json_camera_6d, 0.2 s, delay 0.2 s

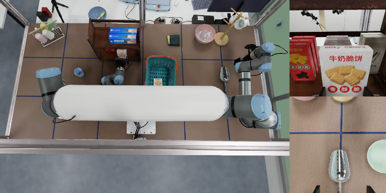R 807 -276 1477, -13 19 97, 99 3 13, 87. L -209 -370 1608, 2 -77 63, 100 3 1, 75. Camera 1611, 1 -22 -98
{"right": {"position": [0.807, -0.276, 1.477], "rotation": [0.002, -0.981, 0.195, 0.991, 0.028, 0.132], "gripper": 0.087}, "left": {"position": [-0.209, -0.370, 1.608], "rotation": [0.027, -0.631, -0.775, 0.999, 0.034, 0.007], "gripper": 0.075}}

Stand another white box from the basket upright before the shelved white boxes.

{"right": {"position": [0.807, -0.276, 1.477], "rotation": [0.002, -0.981, 0.195, 0.991, 0.028, 0.132], "gripper": 0.087}, "left": {"position": [-0.219, -0.385, 1.627], "rotation": [0.018, -0.552, -0.834, 1.000, 0.021, 0.007], "gripper": 0.074}}
